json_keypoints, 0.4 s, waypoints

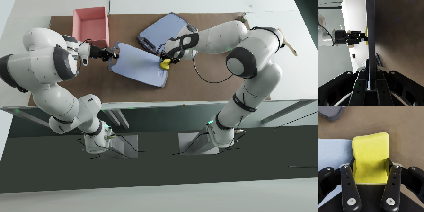R 428 -64 28, 5 38 -93, -20 -90 -38, 51. L 407 251 136, 3 -92 -40, 6 40 -91, 9. Camera -289 23 1041, 36 -2 -93, -4 -100 1
{"right": {"points": [421.8, -109.1, 138.9, 434.7, -31.7, 41.4, 420.8, -96.1, 14.4]}, "left": {"points": [404.1, 361.1, 184.4, 408.1, 257.0, 123.1, 406.3, 245.4, 149.5]}}

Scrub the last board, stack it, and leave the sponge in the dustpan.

{"right": {"points": [455.5, 30.9, 168.5, 463.6, 88.5, 62.4, 457.8, 59.8, 51.0]}, "left": {"points": [402.4, 360.9, 185.9, 405.8, 255.0, 128.6, 404.5, 246.9, 147.1]}}
